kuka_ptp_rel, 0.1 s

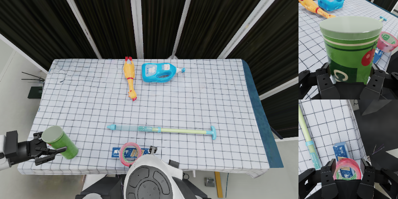R joints 32 -36 15 -164 11 129 97, 226 -18 210, 0 0 -100, -96 26 0, 50. L joints 15 -7 37 -155 -47 110 85, 304 370 166, 34 -75 -57, -79 -56 27, 66. Camera 286 -14 753, 36 0 -93, 2 -100 1

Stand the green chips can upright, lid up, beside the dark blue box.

L: PTP_REL {A1 0.40, A2 1.97, A3 0.85, A4 0.90, A5 0.13, A6 -3.12, A7 5.08}
L: GRIP(25.9)
